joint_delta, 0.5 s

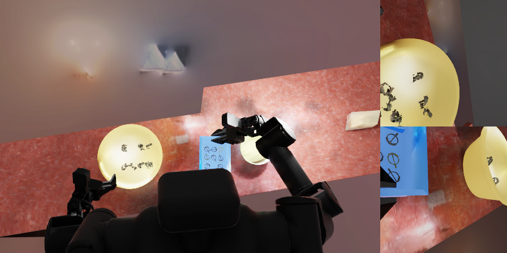R joints -9 -30 26 -93 8 17 68, 372 -104 60, -1 72 -69, 100 -6 -7, 14. L joints 54 13 24 -133 13 23 -24, 248 333 116, 77 -21 -60, -25 -97 1, 107. Camera 8 9 1280, 32 -1 -95, -4 -100 -1

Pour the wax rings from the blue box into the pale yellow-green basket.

R507486487451496532510486
